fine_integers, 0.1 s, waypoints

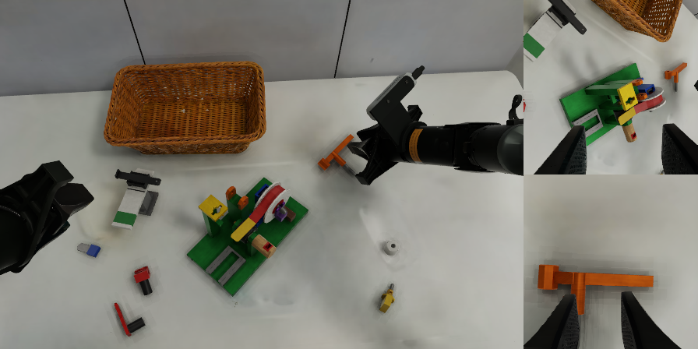R 416 -195 83, 57 45 -69, 71 -69 14, 23. L 209 202 297, 61 -33 -72, 32 -73 60, 40. Camera -1 15 684, 52 -4 -85, -9 -100 0
41625,-19526,8279,-24797,-11442,-11409,2307,20925,20204,29666,24123,6973,7279,4023

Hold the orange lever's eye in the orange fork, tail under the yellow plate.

41341,-19608,7532,-24300,-10645,-10786,2236,20979,20186,29733,24179,6982,7220,3972
